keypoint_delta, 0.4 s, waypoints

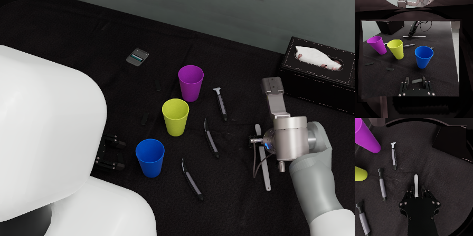R 202 922 623, -3 83 55, 100 0 4, 26. L -140 922 581, 86 52 4, 4 0 -100, 52. Camera 938, 0 80 60, 100 0 0

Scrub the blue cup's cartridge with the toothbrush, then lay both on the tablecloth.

R507467494496500499505500499 L486457501500499496499499505
